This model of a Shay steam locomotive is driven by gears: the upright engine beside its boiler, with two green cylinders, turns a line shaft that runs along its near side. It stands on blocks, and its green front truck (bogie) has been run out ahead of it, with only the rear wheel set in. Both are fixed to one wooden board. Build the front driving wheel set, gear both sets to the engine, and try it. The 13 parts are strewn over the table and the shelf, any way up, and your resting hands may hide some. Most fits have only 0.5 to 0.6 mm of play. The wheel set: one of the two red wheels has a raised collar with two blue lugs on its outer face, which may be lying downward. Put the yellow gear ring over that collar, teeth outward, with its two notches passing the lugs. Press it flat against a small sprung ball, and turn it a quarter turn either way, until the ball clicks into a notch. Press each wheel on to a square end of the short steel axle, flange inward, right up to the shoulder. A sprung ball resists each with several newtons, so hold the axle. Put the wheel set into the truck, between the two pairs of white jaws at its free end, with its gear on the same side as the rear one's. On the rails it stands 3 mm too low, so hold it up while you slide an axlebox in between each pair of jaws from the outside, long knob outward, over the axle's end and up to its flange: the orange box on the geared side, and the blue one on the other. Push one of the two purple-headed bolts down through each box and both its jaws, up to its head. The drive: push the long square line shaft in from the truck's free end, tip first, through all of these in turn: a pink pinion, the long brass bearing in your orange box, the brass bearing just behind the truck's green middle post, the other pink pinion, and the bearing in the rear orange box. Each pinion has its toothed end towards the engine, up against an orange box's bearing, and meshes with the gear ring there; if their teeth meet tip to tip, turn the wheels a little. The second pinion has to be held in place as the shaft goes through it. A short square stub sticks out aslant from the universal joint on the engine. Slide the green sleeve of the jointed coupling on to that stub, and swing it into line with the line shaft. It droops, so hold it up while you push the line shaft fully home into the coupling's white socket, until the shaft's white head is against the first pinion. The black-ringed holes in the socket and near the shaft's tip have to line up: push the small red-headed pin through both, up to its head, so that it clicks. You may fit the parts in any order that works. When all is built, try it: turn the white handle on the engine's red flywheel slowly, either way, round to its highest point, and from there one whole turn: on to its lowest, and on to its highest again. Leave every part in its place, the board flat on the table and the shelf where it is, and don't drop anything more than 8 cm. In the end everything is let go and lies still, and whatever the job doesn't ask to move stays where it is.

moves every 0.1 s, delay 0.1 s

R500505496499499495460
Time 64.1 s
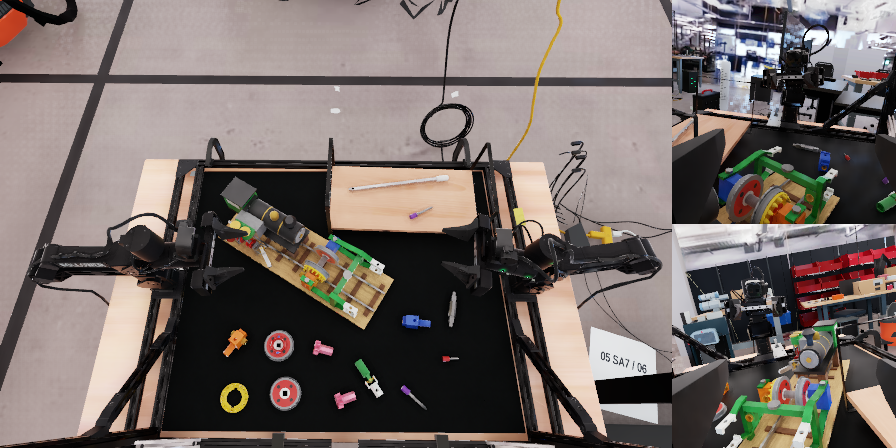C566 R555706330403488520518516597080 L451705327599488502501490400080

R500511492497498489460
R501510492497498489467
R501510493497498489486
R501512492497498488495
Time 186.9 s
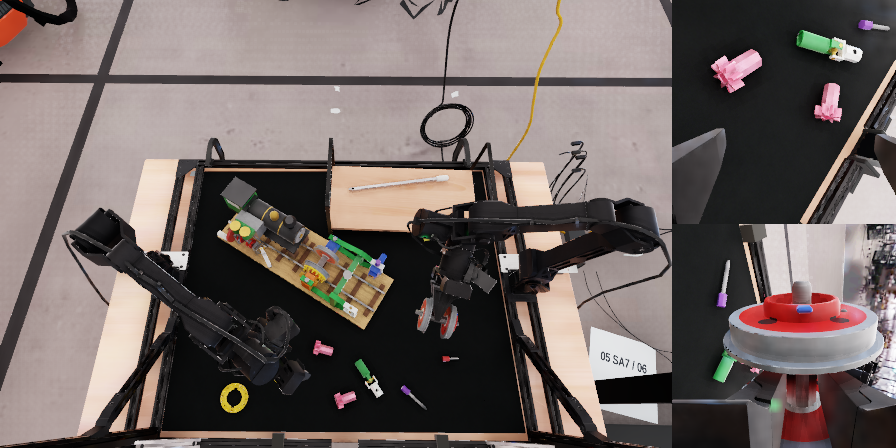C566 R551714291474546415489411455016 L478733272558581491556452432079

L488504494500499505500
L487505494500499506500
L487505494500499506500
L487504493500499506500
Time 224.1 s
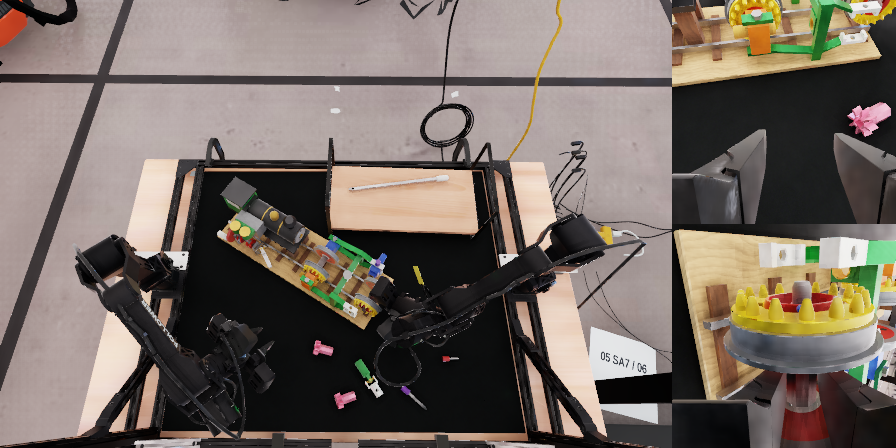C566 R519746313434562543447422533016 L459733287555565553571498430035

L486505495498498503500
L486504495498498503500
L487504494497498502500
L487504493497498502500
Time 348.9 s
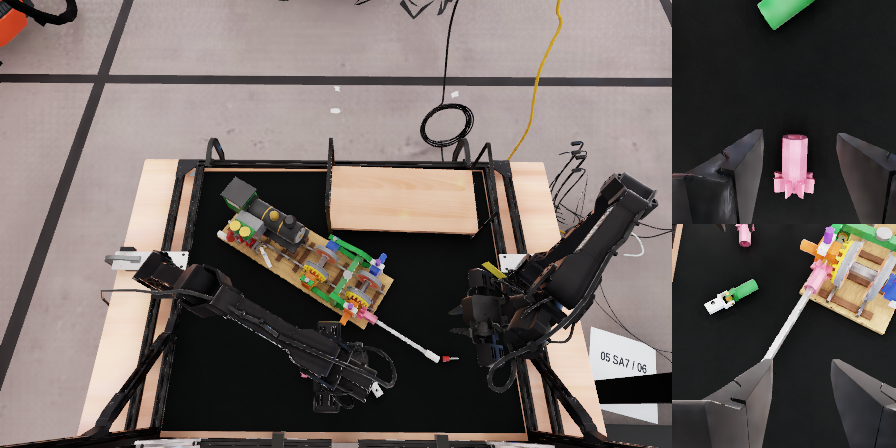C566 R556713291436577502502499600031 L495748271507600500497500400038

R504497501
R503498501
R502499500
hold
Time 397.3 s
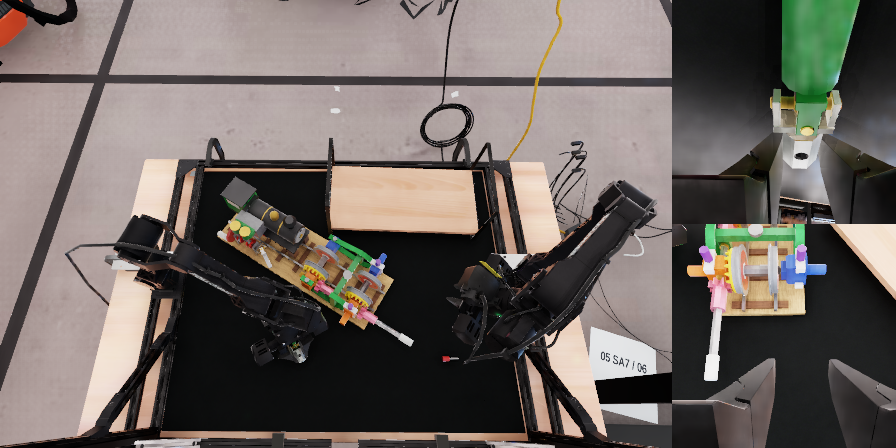C566 R558712306447577535554498584028 L477761277525585454588500548017

L500500500500500500514
L500500500500500500512
L501500500500500500510
hold
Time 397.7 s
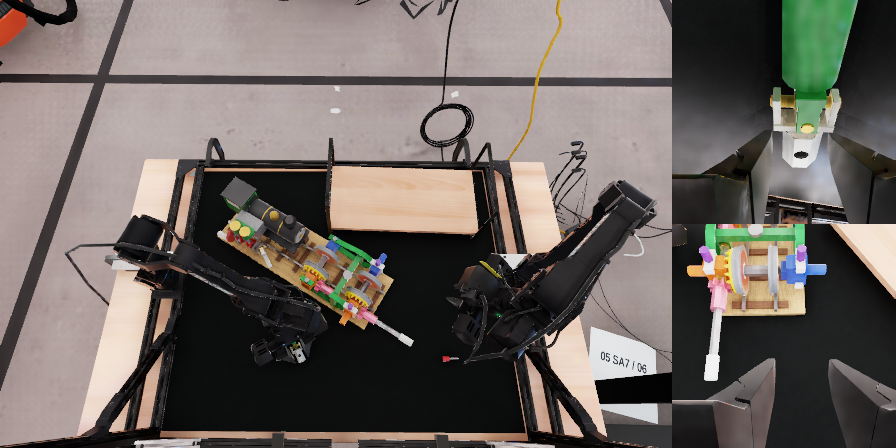C566 R558712306447577535554498584028 L477761277525585454588500548028

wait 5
L498495503
L497489505
L496487507501500501500
L496487507
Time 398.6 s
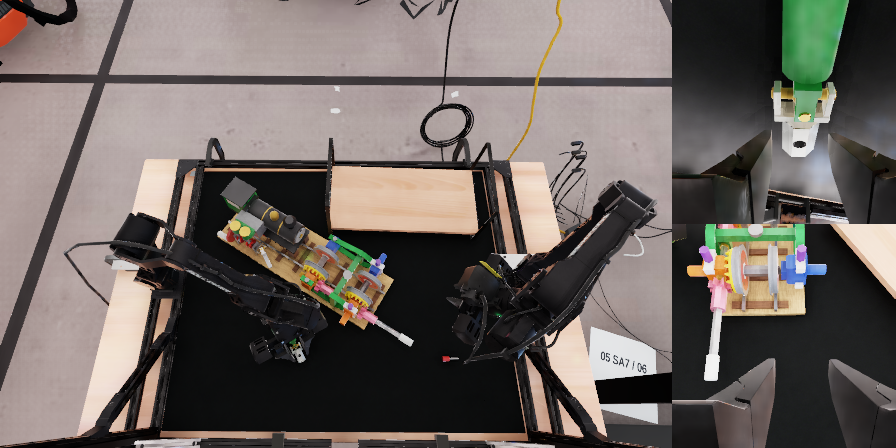C566 R558712306447577535554498584028 L476758278525585454588500548028

L497487505504500502500
L498486503506500503500
L498486503507500504500
L498487504507500503500
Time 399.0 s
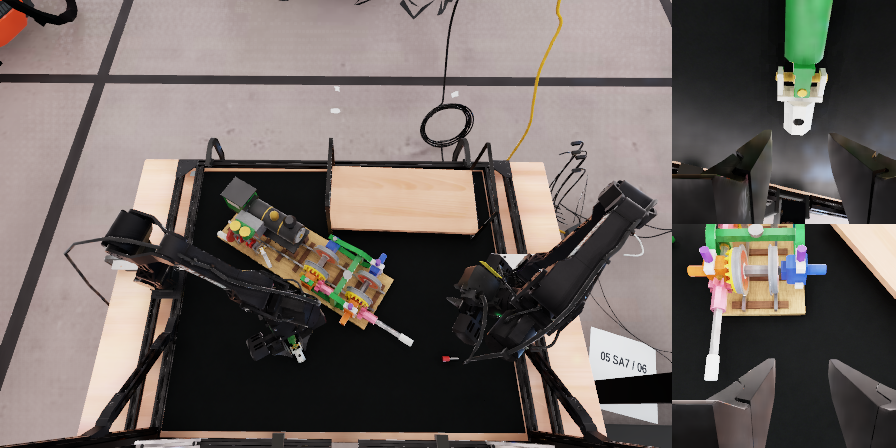C566 R558712306447577535554498584028 L475753280522589459588501548028

L499486501511500505508
L500486498515500508508
L501487498516499509505
L501490498516499509500
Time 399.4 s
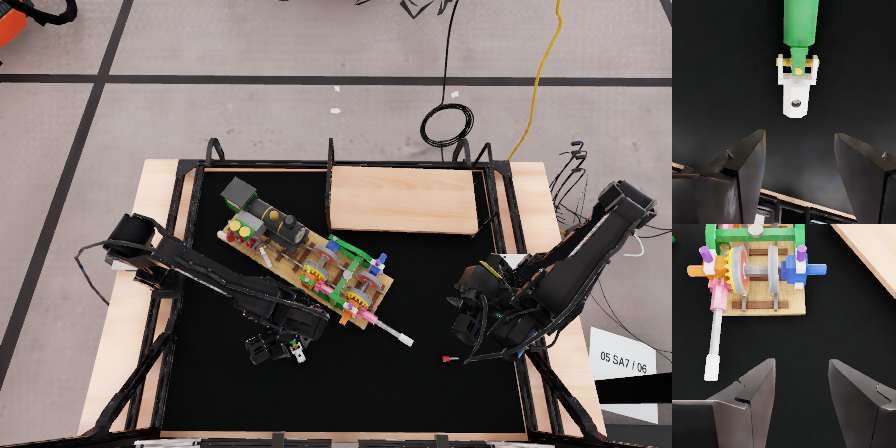C566 R558712306447577535554498584028 L475747280512597477588500548036

L501496497511500505500
L500502499507500503500
L501505499504500502500
L501505499504500503500
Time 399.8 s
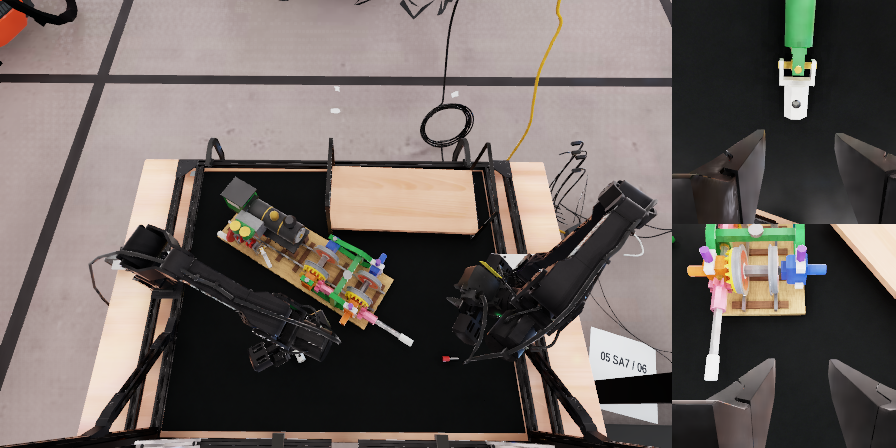C566 R558712306447577535554498584028 L476747279507599489588500548036

L501505499504500502500
L501505499504500502500
L500504499503500502500
hold
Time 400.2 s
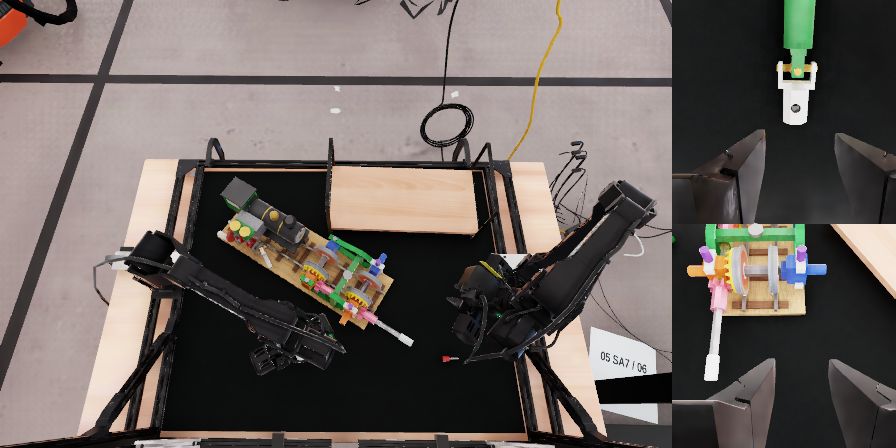C566 R558712306447577535554498584028 L476748279504600493588500547036

hold
hold
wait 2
L501506500
L501512499
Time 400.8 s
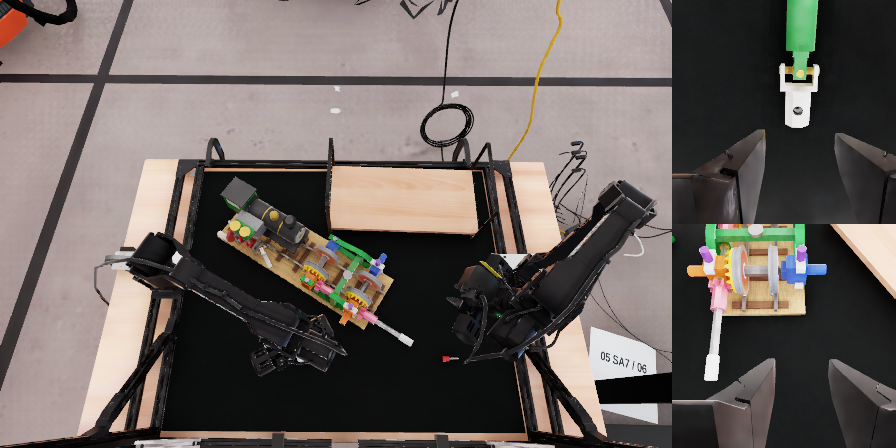C566 R558712306447577535554498584028 L476749279503600494588500547036

L500515499
L500511499
L501511500
L500512499
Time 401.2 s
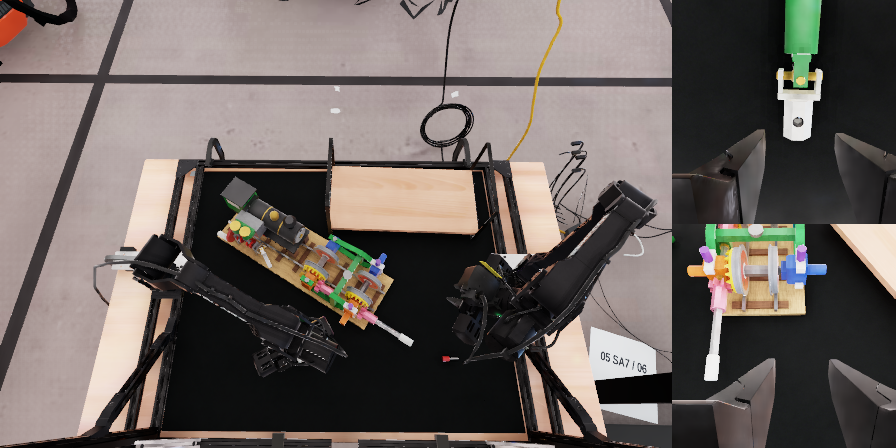C566 R558712306447577535554498584028 L476754279503600494588500548036

L500515499
L500511499
L501509500
L500510500
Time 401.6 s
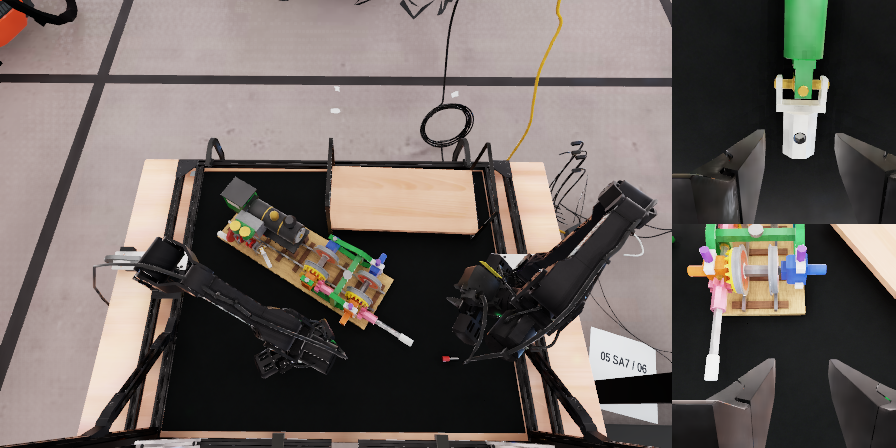C566 R558712306447577535554498584028 L476759279503600494588500547036

L500509500
L500505500
hold
L500500500501500500473
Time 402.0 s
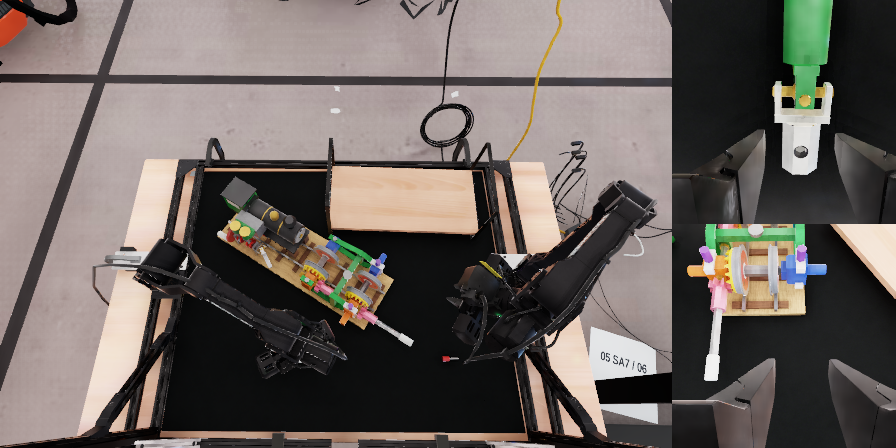C566 R558712306447577535554498584028 L476761278503600494588500548036

L500500500501500500473
L500500500500500500483
L500500500500500500492
L500500500500500500492
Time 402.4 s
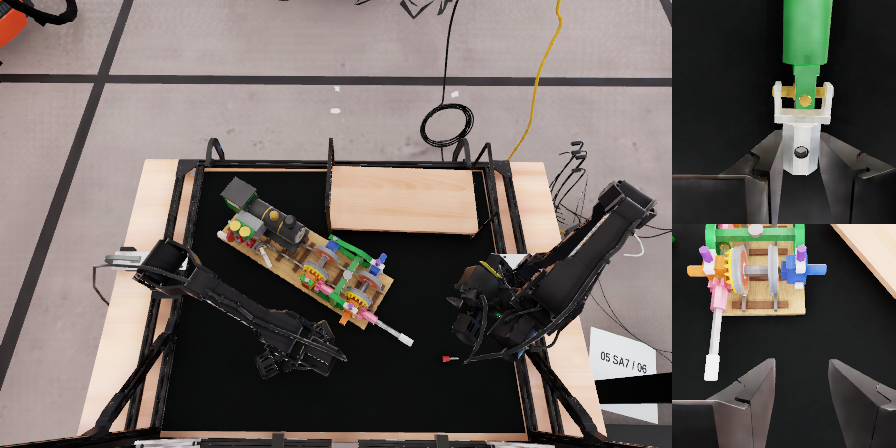C566 R558712306447577535554498584028 L476761279503600495588500548017

L500500500500500500492
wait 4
L500493500
L500488501
L501484499
L500489499
L500489500
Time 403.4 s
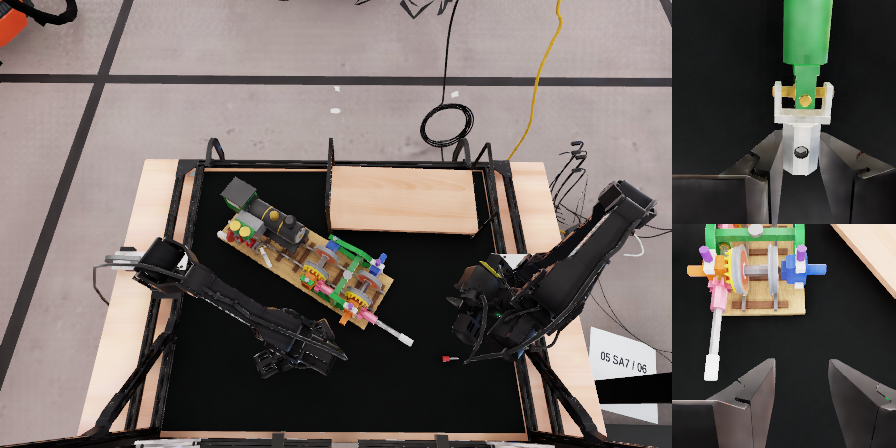C566 R558712306447577535554498584028 L476757279503600495588500548017

L500487500
L500485500
L500489499
L500496500
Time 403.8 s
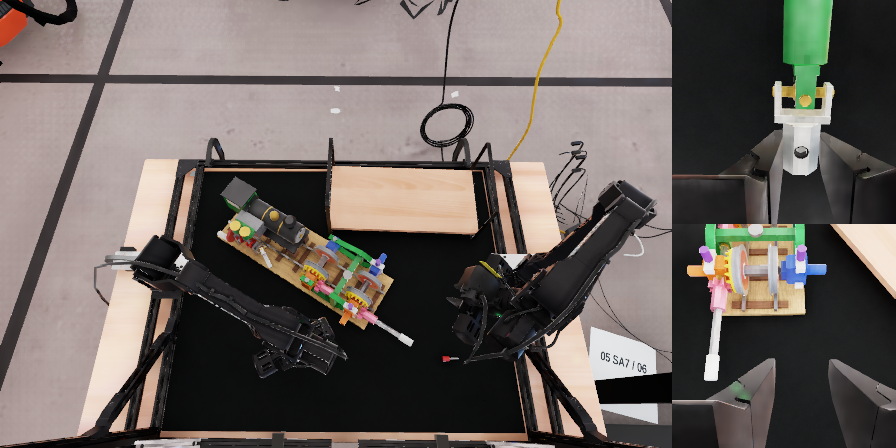C566 R558712306447577535554498584028 L476753279503600495588500548017

hold
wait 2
R497505498497499501506 L497498504501499501490
R496510495494499502506 L493497509503498501490
R495512494492499502500 L490498513504497502490
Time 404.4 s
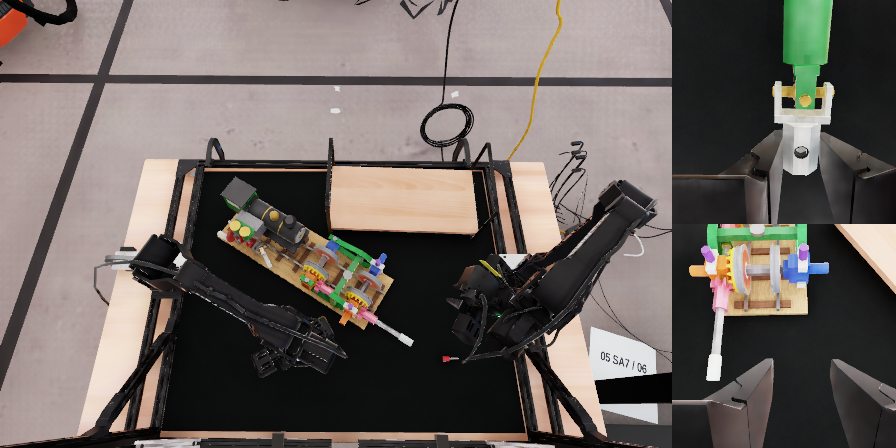C566 R557714305446578532553502585033 L475751280503600496587499548017

R496513494492499502500 L490499513504496503490
R496510496494499501500 L492499510503497502490
R497508496495498501500 L493498509503497501490
R497508496495499501500 L491498510503497502490
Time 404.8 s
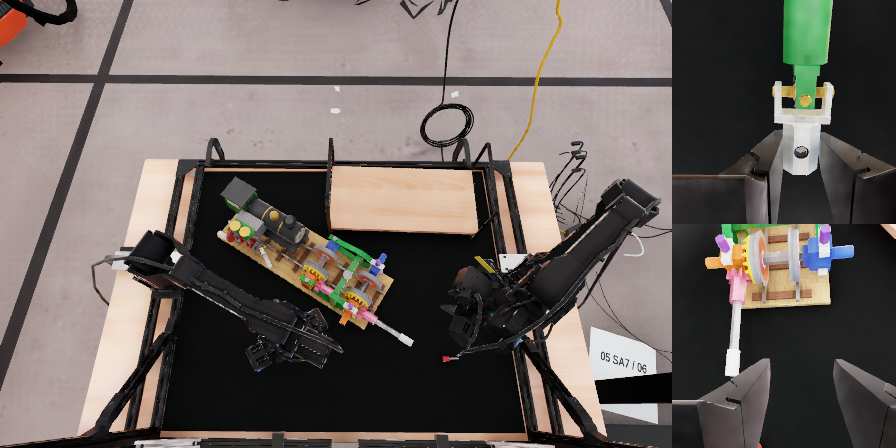C566 R556718303444579524552511585033 L472751284500600501585499552017

R497509496494499502500 L490498512504497502490
R497508496494499502500 L490498512504497503490
R497508496494499502500 L491497512504497502490
R497508496495499501500 L490498513503496503490
